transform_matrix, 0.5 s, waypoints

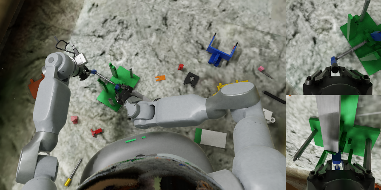R 458 48 104, 64 29 -71, -66 67 -33, 24. L 556 167 117, 23 -18 -96, -94 -31 -17, 19. Camera 115 -5 1261, 24 -5 -97, -20 -98 0
right matrix: -0.384 -0.664 0.641 0.458 -0.683 0.672 0.287 0.048 -0.621 -0.328 -0.712 0.104; gripper: 0.024
left matrix: 0.266 -0.936 0.232 0.556 -0.933 -0.311 -0.183 0.167 0.243 -0.167 -0.955 0.117; gripper: 0.019

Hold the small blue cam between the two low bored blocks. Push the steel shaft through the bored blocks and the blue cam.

right matrix: -0.401 -0.670 0.625 0.458 -0.686 0.672 0.279 0.048 -0.607 -0.317 -0.729 0.091; gripper: 0.000
left matrix: 0.267 -0.936 0.229 0.556 -0.932 -0.311 -0.183 0.167 0.243 -0.165 -0.956 0.117; gripper: 0.000
